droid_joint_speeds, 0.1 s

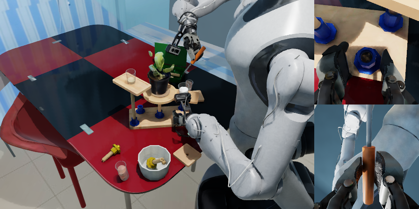R joints -48 13 44 -125 82 44 61, 214 -204 309, -19 82 -54, -71 -49 -51, 17. L joints 67 -67 -18 -98 74 -1 -19, 265 -131 43, 33 -80 -49, -94 -35 -6, 43. Camera 308 780 851, 5 -77 -63, -100 -7 0

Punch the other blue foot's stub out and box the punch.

[-0.09, -0.46, 0.88, -0.15, -0.50, 0.43, 0.28, 1.00, 0.00, -0.01, 0.00, 0.01, 0.00, 0.00, 0.00, 0.63]
